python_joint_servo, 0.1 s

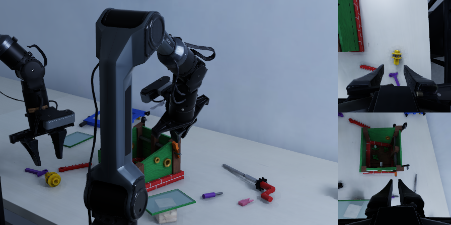R joints 16 95 -58 29 36 -91, 355 -150 139, 34 38 -86, 94 -17 30, 16. L joints -37 90 -38 -18 37 79, 181 121 66, 1 -19 -98, -98 18 -5, 54. Camera -577 -894 577, 73 61 -31, 64 -77 0
right.servo_j([0.274, 1.667, -1.017, 0.514, 0.629, -1.595])
right.gripper.move(0.016)
left.servo_j([-0.646, 1.576, -0.659, -0.306, 0.641, 1.371])
left.gripper.move(0.054)

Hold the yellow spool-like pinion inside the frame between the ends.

right.servo_j([0.273, 1.649, -1.023, 0.501, 0.646, -1.587])
right.gripper.move(0.015)
left.servo_j([-0.634, 1.601, -0.674, -0.303, 0.694, 1.402])
left.gripper.move(0.053)
